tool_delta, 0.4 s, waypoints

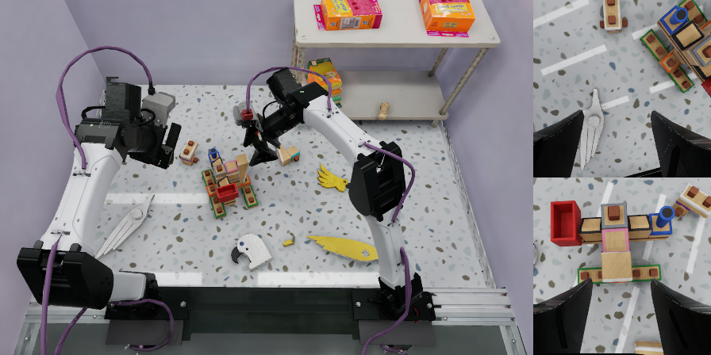R -42 804 531, -80 55 -24, -29 0 96, 59. L -257 738 480, 16 83 54, 94 4 -35, 70. Camera 961, 0 87 49, 100 -1 0

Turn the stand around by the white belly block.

R491492527505506498501 L467467485519506471501
